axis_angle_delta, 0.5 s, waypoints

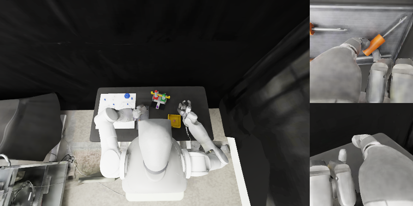R 494 -290 198, 96 -28 4, -24 -73 65, 24, tips -40 -79 197, -37 -108 195, -19 -77 100, 0 -79 94, 19 -84 81. L 455 117 16, 23 13 -96, 72 -69 8, 13, tips -39 87 192, -38 108 194, -17 76 101, 2 78 95, 22 81 85. Camera 48 -4 1268, 37 0 -93, -1 -100 -1

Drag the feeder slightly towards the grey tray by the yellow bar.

right position: 0.0 0.0 0.0; rotation: 0.84 0.52 -0.12 0.1; gripper: 2.6; thumb: 0.0 -0.1 0.0; index: 0.0 0.0 0.0; ring: 0.0 0.0 0.0
left position: 0.0 -0.1 0.0; rotation: -0.83 0.18 -0.52 0.1; gripper: 2.7; thumb: -0.3 -0.4 0.2; index: -0.1 0.3 0.1
